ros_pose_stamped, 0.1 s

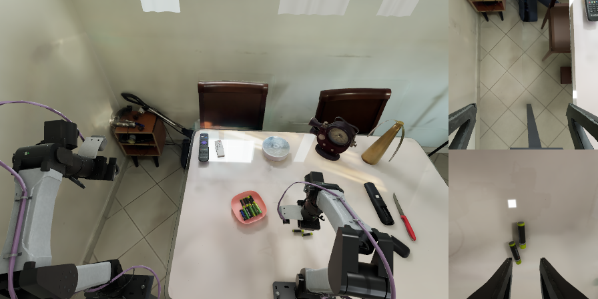R 224 -332 72, 2 0 -100, 100 -4 2, 26. L 277 356 305, 48 1 -88, -1 -100 -2, 90. Camera -109 -49 885, 64 2 -76, 4 -100 0
right_pose: {position: {x: 0.2238, y: -0.3319, z: 0.0721}, orientation: {x: 0.722, y: 0.692, z: 0.006, w: 0.005}}
right_gripper: {position: 0.0262}
left_pose: {position: {x: 0.2770, y: 0.3560, z: 0.3052}, orientation: {x: -0.968, y: 0.008, z: -0.250, w: 0.007}}
left_gripper: {position: 0.0895}

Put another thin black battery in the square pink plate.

right_pose: {position: {x: 0.2196, y: -0.3318, z: 0.0656}, orientation: {x: 0.715, y: 0.699, z: 0.002, w: 0.005}}
right_gripper: {position: 0.0265}
left_pose: {position: {x: 0.2769, y: 0.3562, z: 0.3052}, orientation: {x: -0.968, y: 0.008, z: -0.250, w: 0.007}}
left_gripper: {position: 0.0896}
